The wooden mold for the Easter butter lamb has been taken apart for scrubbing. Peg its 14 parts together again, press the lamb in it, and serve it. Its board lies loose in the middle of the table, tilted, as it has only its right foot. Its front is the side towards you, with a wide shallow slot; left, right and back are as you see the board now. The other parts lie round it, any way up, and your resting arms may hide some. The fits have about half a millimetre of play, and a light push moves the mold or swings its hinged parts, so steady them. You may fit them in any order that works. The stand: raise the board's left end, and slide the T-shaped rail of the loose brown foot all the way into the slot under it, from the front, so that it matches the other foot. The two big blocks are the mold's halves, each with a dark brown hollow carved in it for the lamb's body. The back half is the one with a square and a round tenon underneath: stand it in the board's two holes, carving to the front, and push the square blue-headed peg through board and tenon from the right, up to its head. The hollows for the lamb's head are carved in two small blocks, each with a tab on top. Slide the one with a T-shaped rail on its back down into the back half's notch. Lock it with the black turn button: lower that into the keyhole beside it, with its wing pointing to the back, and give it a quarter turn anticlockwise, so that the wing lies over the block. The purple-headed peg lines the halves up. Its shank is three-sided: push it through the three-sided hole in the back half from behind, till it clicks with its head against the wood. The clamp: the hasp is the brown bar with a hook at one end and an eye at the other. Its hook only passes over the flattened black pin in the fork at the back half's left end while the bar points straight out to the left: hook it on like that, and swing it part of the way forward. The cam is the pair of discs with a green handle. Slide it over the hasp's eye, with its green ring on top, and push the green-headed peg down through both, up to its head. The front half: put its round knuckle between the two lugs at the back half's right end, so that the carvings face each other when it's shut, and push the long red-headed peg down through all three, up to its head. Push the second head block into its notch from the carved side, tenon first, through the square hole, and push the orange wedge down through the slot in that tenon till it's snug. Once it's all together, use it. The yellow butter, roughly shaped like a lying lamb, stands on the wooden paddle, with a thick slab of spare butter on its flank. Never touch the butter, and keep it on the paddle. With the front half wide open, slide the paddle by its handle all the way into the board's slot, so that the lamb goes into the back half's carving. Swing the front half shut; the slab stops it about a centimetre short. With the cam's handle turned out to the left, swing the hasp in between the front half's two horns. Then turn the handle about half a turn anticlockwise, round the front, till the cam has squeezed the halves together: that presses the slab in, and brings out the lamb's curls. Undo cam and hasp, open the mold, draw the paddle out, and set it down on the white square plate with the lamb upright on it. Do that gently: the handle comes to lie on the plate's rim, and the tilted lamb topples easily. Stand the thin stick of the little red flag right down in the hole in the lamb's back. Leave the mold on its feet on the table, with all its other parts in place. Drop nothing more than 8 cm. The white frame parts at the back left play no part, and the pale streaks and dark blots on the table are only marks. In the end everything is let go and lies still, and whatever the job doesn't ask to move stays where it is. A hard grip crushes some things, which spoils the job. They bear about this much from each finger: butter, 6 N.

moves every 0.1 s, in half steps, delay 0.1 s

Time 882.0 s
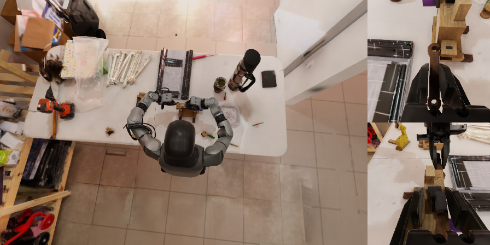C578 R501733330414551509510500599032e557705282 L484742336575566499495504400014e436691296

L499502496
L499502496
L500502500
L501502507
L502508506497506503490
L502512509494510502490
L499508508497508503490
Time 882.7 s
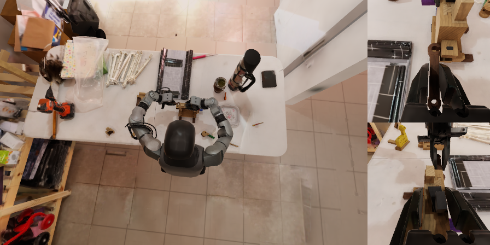C578 R501733330414551509510500599032e557705282 L484743337575566496493503400014e438692297

L497504505
L497500503
hold
hold
hold
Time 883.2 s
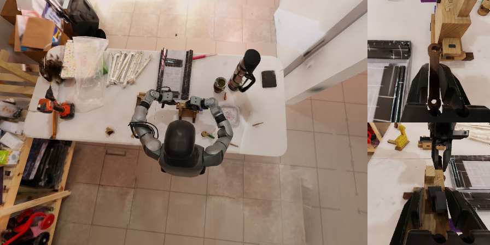C578 R501733330414551509511500599032e557705282 L484744337574566492489501401014e441694299

hold
L497498503
L494494502500498500490
L494496502
L497496503
L501496502
hold
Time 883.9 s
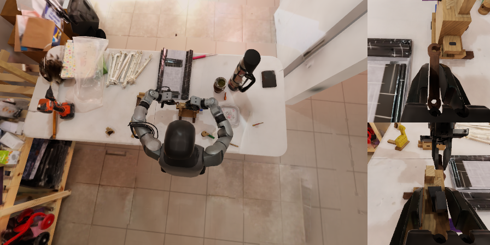C578 R501733330414551509511500599032e557705282 L483744338574567493490501401014e441694298

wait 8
L502500499
hold
L502500496
L501500494
L499502493
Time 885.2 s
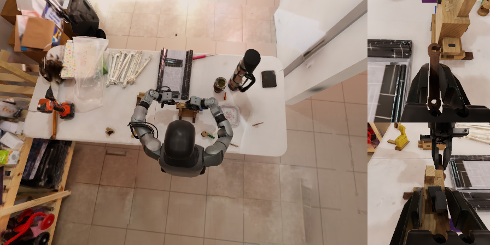C578 R501733330414551509511500599032e557705282 L484743338574566493490501401014e440694298

L498502491
L500504490
L498506488
L500506487
L499508486
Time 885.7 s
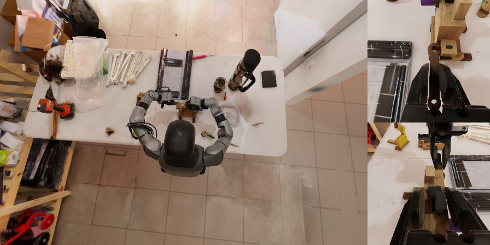C578 R501733330414551509511500599032e557705282 L484743337575566495491502400014e438693298

L500508484
L499508483497504503490
L499510480497506503490
L500510477495506504490
L498510476494506502490
